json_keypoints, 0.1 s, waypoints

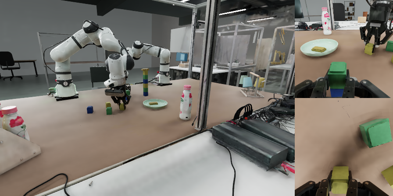R 512 -233 20, -15 15 -98, -71 -71 0, 32. L 323 -109 56, 96 0 -29, 0 -100 0, 32. Camera 1441 -610 386, -81 51 -29, 53 85 0
{"right": {"points": [529.8, -250.6, 137.3, 530.3, -214.6, 20.0, 493.5, -251.4, 20.0]}, "left": {"points": [208.6, -108.7, 91.2, 323.4, -134.6, 56.3, 323.4, -82.7, 56.4]}}

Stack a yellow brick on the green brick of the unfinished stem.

{"right": {"points": [529.8, -250.9, 138.3, 519.4, -226.2, 20.9, 505.1, -240.5, 20.9]}, "left": {"points": [208.1, -109.1, 92.8, 322.5, -118.9, 56.7, 322.5, -98.7, 56.7]}}
